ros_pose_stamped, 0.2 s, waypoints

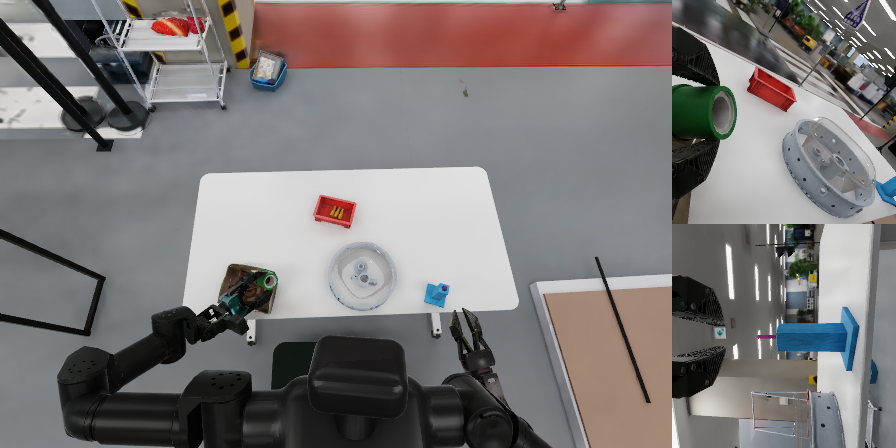R 241 -359 160, 98 20 0, -20 98 0, 23. L 366 239 106, 65 -67 -36, -66 -27 -70, 56. Camera 69 41 1227, 41 -2 -91, -2 -100 2
right_pose: {position: {x: 0.2410, y: -0.3593, z: 0.1605}, orientation: {x: -0.071, y: 0.702, z: 0.073, w: 0.705}}
right_gripper: {position: 0.0232}
left_pose: {position: {x: 0.3661, y: 0.2393, z: 0.1056}, orientation: {x: -0.560, y: 0.605, z: -0.566, w: 0.016}}
left_gripper: {position: 0.0559}

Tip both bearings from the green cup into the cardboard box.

right_pose: {position: {x: 0.2410, y: -0.3593, z: 0.1604}, orientation: {x: -0.071, y: 0.702, z: 0.073, w: 0.705}}
right_gripper: {position: 0.0236}
left_pose: {position: {x: 0.3709, y: 0.2588, z: 0.1022}, orientation: {x: -0.517, y: 0.666, z: -0.536, w: 0.029}}
left_gripper: {position: 0.0145}
